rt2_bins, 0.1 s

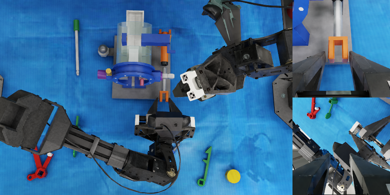R -36 -83 271, -11 66 -75, 39 -66 -64, 20. L -16 -67 49, 90 -3 -43, -3 -100 0, 23. Camera -168 -2 809, 21 -2 -98, 1 -100 2

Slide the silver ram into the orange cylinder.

0 128 128 128 128 128 128 170 128 128 128 128 127 128 255
